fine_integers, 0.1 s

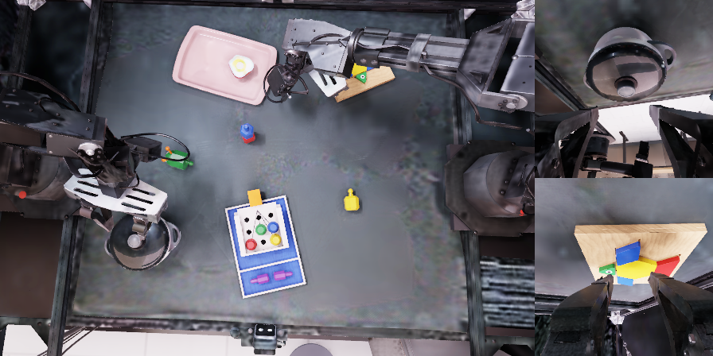R 245 -139 56, 22 -45 -86, 90 44 0, 33. L -116 255 130, -51 11 -85, -24 -97 2, 54. Camera -104 4 708, 15 1 -99, 4 -100 0
24505,-13861,5624,14051,22655,-3820,3344,-11565,25451,13032,-29544,3637,8393,5429

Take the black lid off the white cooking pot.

24505,-13861,5630,14063,22645,-3819,3327,-12180,25245,12951,-29470,3822,7988,5448
